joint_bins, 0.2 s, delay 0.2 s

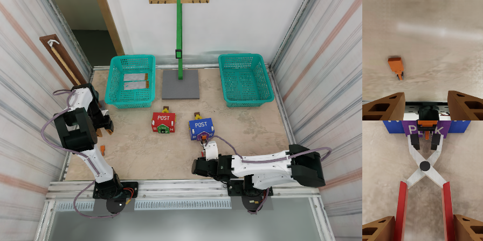R joints 81 68 30 -38 34 67, 127 -122 48, 58 9 -81, 16 -99 0, 52. L joints 15 107 81 -85 2 5, 251 371 84, -35 -12 -93, 20 -98 5, 38. Camera -172 -3 950, 49 0 -87, -1 -100 -1

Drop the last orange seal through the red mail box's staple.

128 128 128 128 128 128 138 135 130 123 134 124 133 105
